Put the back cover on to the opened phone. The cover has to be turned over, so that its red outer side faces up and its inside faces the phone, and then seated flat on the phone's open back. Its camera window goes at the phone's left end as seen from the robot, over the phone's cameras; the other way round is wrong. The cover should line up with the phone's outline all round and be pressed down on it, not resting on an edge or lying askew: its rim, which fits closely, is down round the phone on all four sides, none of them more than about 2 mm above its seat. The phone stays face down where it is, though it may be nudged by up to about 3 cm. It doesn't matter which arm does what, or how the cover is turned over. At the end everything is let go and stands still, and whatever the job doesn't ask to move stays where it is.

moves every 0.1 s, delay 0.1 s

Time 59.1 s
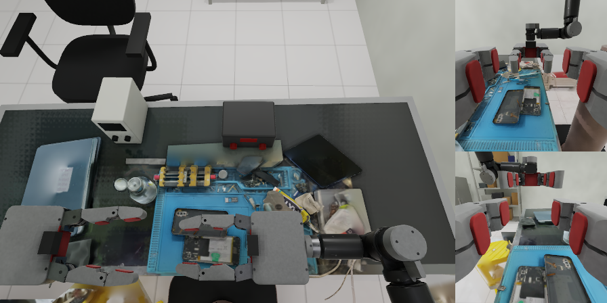C566 R468640258400501501501504600070e576623199 L447628259600506499499503400106e340607203 E500550

hold
hold
hold
hold
hold
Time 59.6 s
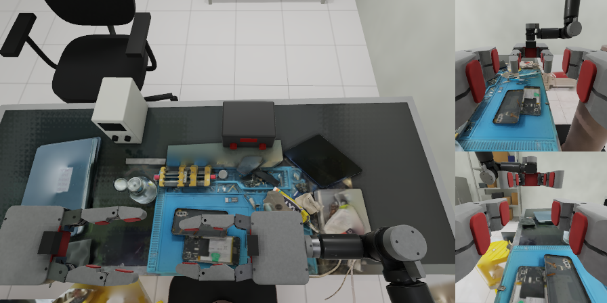C566 R468640258400501501501504600070e576623199 L447628259600506499499503400106e340607203 E500550

hold
hold
hold
hold
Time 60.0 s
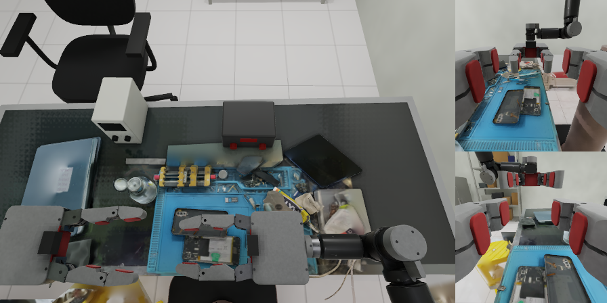C566 R468640258400501501501504600070e576623199 L447628259600506499499503400106e340607203 E500550

hold
hold
hold
hold
hold
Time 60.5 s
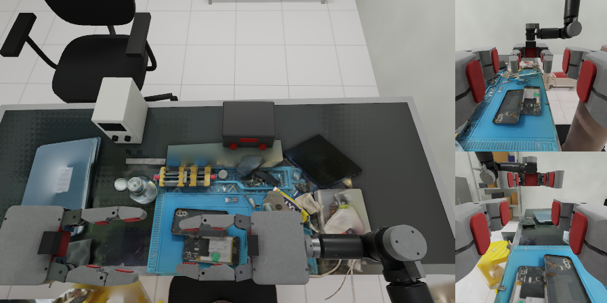C566 R468640258400501501501504600070e576623199 L447628259600506499499503400105e340607203 E500550

hold
hold
hold
hold
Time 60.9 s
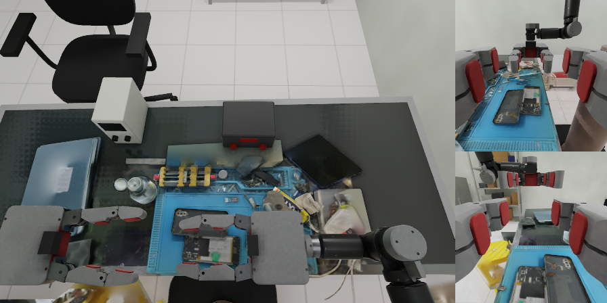C566 R468640258400501501501504600070e576623199 L447628259600506499499503400106e340607203 E500550

hold
hold
hold
hold
hold
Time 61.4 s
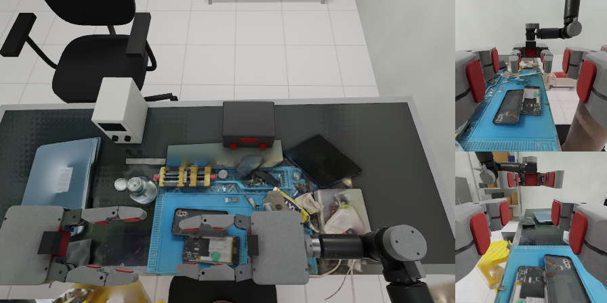C566 R468640258400501501501504600070e576623199 L447628259600506499499503400105e340607203 E500550

hold
hold
hold
hold
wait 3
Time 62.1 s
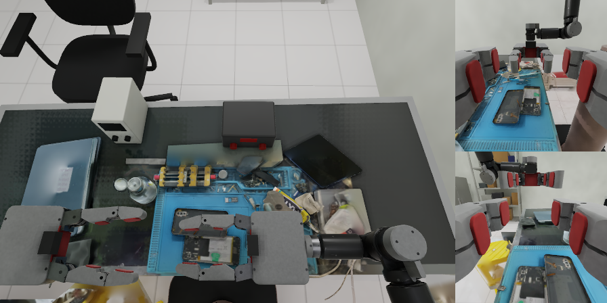C566 R468640258400501501501504600070e576623199 L447628259600506499499503400105e340607203 E500550

hold
hold
hold
hold
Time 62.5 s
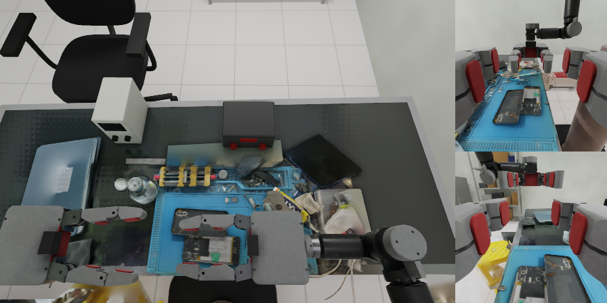C566 R468640258400501501501504600070e576623199 L447628259600506499499503400106e340607203 E500550

hold
hold
hold
hold
hold
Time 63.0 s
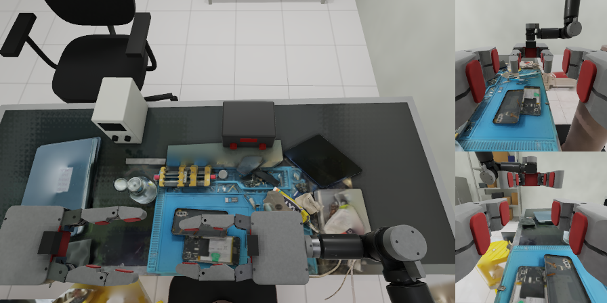C566 R468640258400501501501504600070e576623199 L447628259600506499499503400106e340607203 E500550

hold
hold
hold
hold
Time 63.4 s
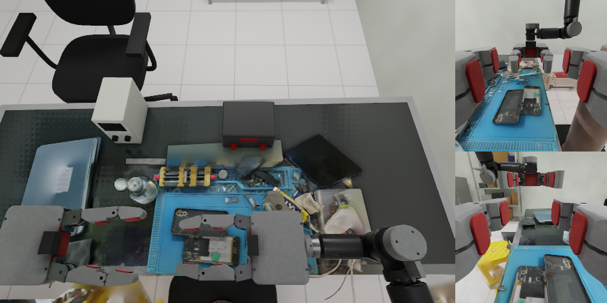C566 R468640258400501501501504600070e576623199 L447628259600506499499503400106e340607203 E500550

hold
hold
hold
hold
hold
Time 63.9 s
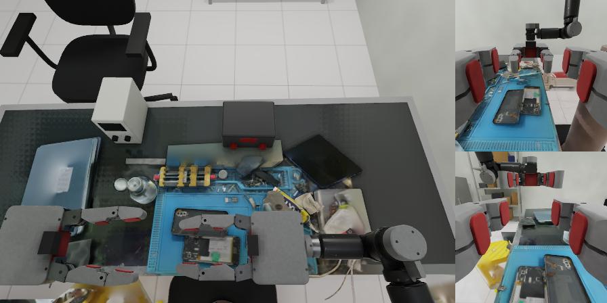C566 R468640258400501501501504600070e576623199 L447628259600506499499503400106e340607203 E500550

hold
hold
hold
hold
hold
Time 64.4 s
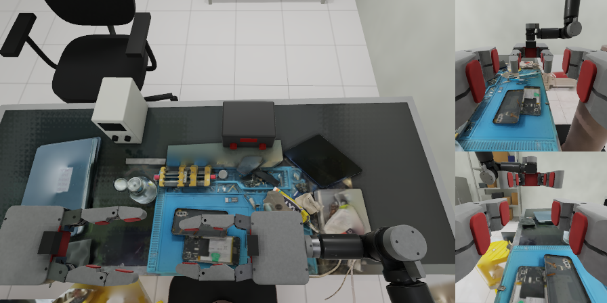C566 R468640258400501501501504600070e576623199 L447628259600506499499503400106e340607203 E500550

hold
hold
hold
hold
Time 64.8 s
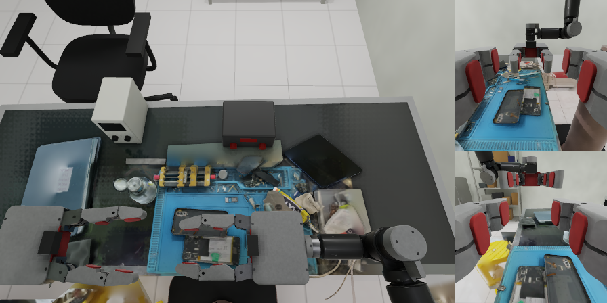C566 R468640258400501501501504600070e576623199 L447628259600506499499503400105e340607203 E500550

hold
hold
hold
hold
hold
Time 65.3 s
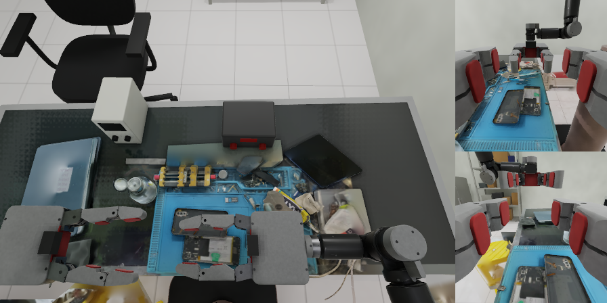C566 R468640258400501501501504600070e576623199 L447628259600506499499503400106e340607203 E500550

hold
hold
hold
hold
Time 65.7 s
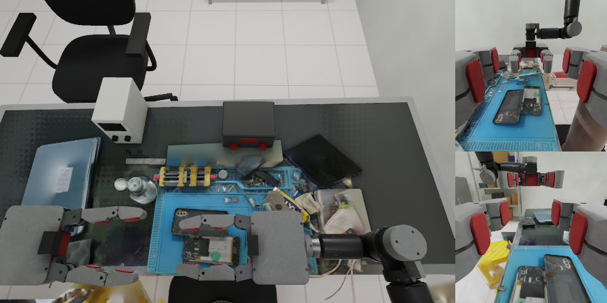C566 R468640258400501501501504600070e576623199 L447628259600506499499503400106e340607203 E500550

hold
hold
hold
hold
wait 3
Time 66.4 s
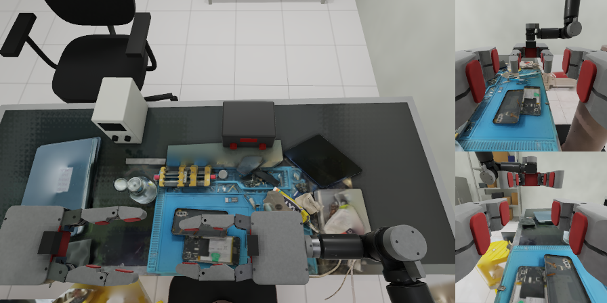C566 R468640258400501501501504600070e576623199 L447628259600506499499503400106e340607203 E500550

hold
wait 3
R500500500513500500460 L500500500500500500494
R500500500525500500460 L500500500500500500491
R500501501535500500485
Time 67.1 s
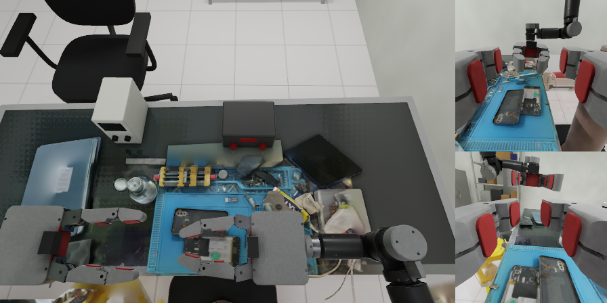C566 R468639258400501501501484599024e576623199 L447628259600506499499503400092e340607203 E500550

R500501501542500500495 L500500500500500500506
R500501502545500500508
R501501503547500500500
R502502507547499499500 L500501500500500500505
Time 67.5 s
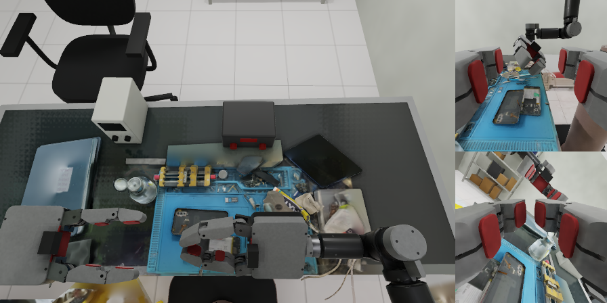C566 R468640259400500501501424565021e576623201 L447628259600506499499503400099e340607203 E500550

R502504509547499498500
R502505511548499498500
R502506512547498497500 L500500500500500500506
R502508513547497495500
